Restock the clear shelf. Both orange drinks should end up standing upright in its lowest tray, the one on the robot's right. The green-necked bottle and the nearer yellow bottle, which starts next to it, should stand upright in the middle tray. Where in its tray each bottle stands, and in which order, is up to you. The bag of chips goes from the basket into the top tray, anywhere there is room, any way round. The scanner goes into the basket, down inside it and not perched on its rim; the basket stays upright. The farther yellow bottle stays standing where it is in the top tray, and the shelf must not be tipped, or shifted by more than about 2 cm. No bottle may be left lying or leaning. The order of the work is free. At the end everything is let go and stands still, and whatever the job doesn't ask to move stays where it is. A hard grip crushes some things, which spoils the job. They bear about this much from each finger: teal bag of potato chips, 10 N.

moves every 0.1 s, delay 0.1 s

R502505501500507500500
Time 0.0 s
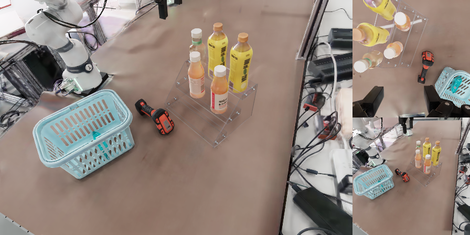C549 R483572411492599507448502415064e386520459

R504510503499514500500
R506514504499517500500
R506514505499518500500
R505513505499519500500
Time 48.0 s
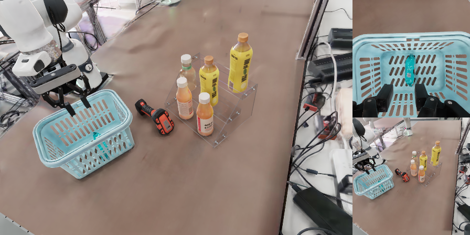C549 R401621375506600492416500445035e331517473

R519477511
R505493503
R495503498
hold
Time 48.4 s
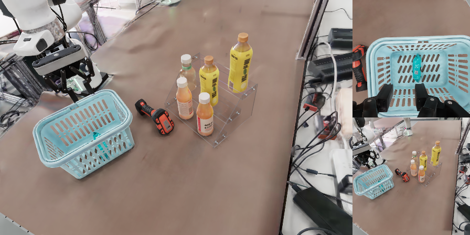C549 R406616377505600493416500446035e330518475

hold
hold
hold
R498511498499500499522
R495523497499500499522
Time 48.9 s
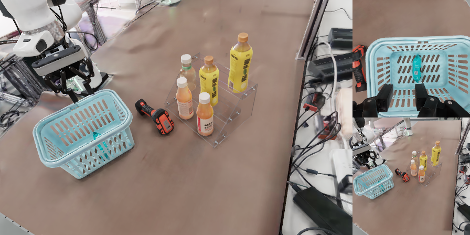C549 R406617377505600492416500446037e330517474

R492533496500500500520
R493532495500499500514
R494530494500499500508
R493531495
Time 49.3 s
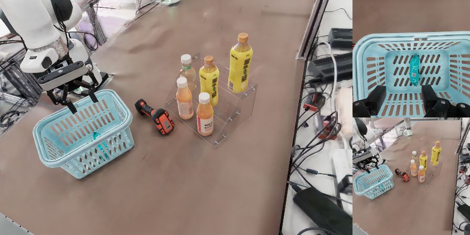C549 R402632376506600492416500445058e334516471

R493531495
R494530494
R497518497
R498516497
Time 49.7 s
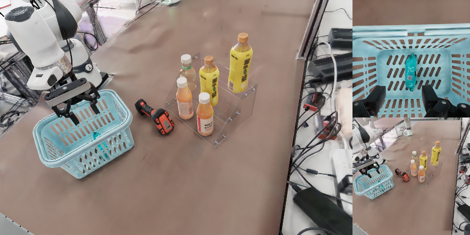C549 R400642374505600492416500445058e339515467

R498515498
R496520497
R499513498
R499508498
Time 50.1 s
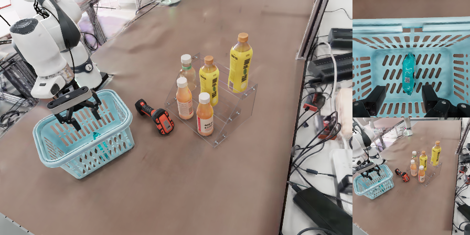C549 R398647373505600492416500445058e343515464

R498508498
R498510498
R500509499
R500507499
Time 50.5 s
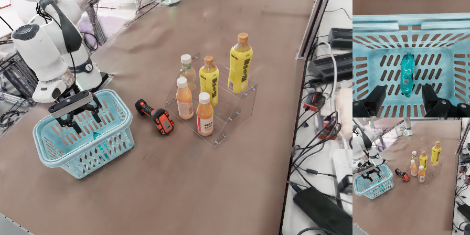C549 R398651373506600492416500445058e346515462

R499507498
R499508498
R499505499
R500502500
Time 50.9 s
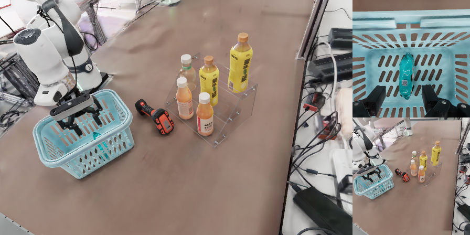C549 R397653372505600492416500445058e348515461

hold
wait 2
R500512499499502499500
R501525499498504499500
R501535498498503500500
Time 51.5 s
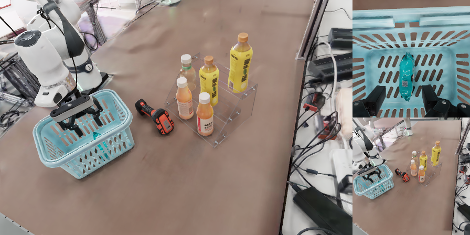C549 R397660372506599490415500448058e355515458

R502535498498503500500
R501533496
R500534498
R502533499
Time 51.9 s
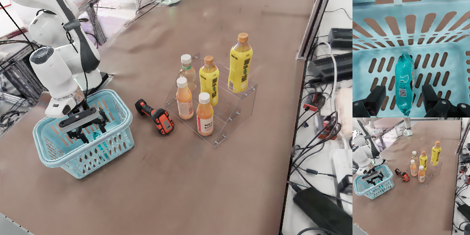C549 R397671372506599489413500450058e372518453

R502533498
R500519498
R501505498
R503498499500500498477
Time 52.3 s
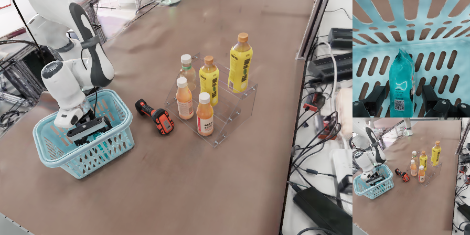C549 R398680371506599489413500450058e384522448

R500500501500500499477
R499501501500500500479
R501501500500500500486
R501501501500500500493
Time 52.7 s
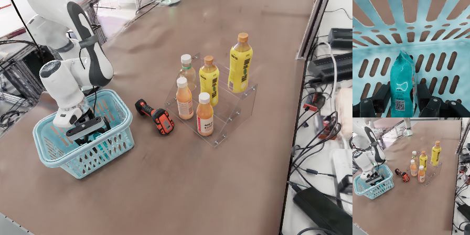C549 R398680372507599489414500450036e383522448

hold
hold
hold
hold
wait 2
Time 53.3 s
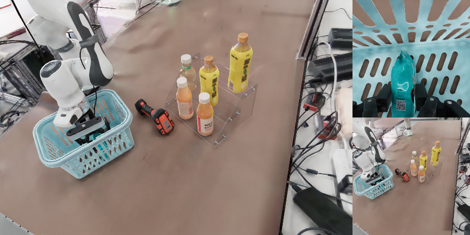C549 R398680372507599488413500450035e382521449

hold
R500485500
R500469500
R501450502
R499444503
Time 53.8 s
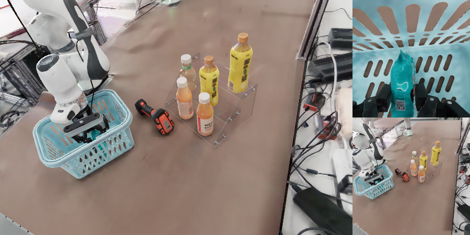C549 R399670371508599488414501450035e371518453

R496438501e398491527
R496428501e401498535
R492420498e411504542
R489424497499501502500e436508539
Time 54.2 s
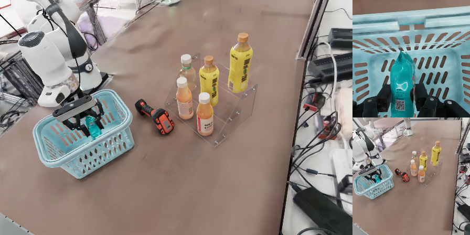C549 R398641371509599488414502450035e342516464

R502442504
R512451506
R519452511
R523454516
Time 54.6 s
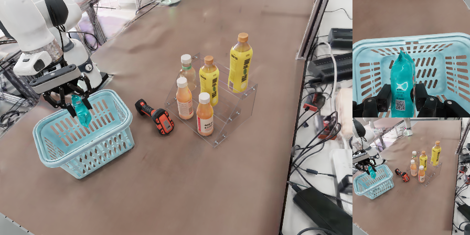C549 R404619375508599488414501449035e328518473

R516477511
R505494503
R495504497
R498501498
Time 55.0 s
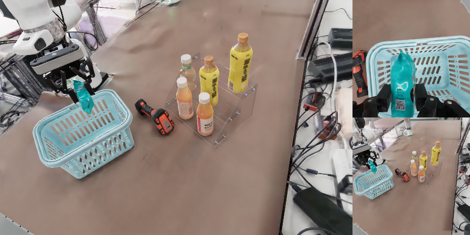C549 R406616377507599489414501449035e327519475

hold
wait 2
R511491506
R523482512
R536472519500499501500
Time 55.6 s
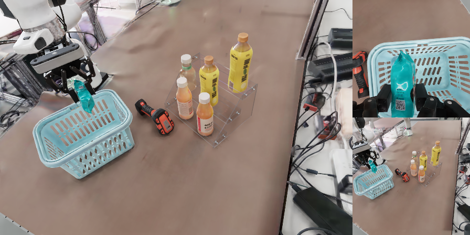C549 R413611380508599488414501449035e328518474

R538469520500498501500
R534475517
R529482515
R526488514501499500500
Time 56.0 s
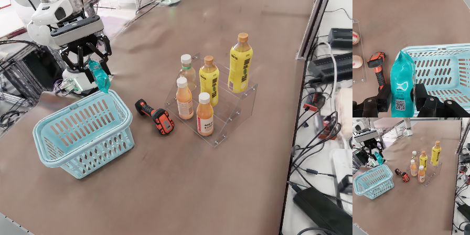C549 R427602387508599488415500447035e331517473

R529488515
R530490516501499501500
R531493515
R531496516500499500500
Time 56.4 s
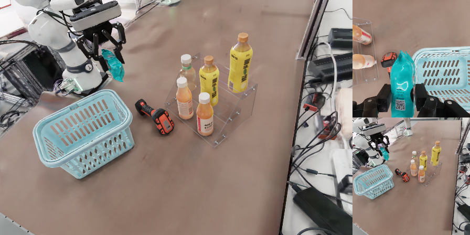C549 R440598394507599489416500446035e336516471

R531498515500498500500
R531499516
R532499515
R532499515500499500500
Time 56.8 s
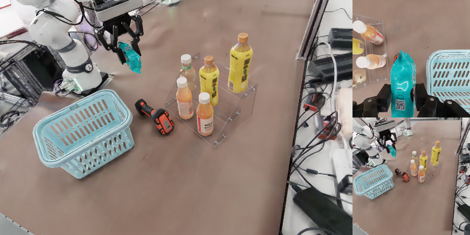C549 R453598401508599489417500444035e344514469

R531499515
R532500516501499500500
R533500516501498500500
R532499515
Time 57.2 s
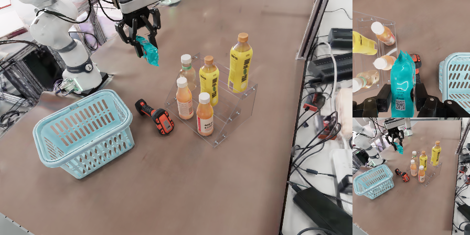C549 R466598408508599489419500442035e353513468

R531498515500499500500
R531499516
R532500516500499500500
R532500515
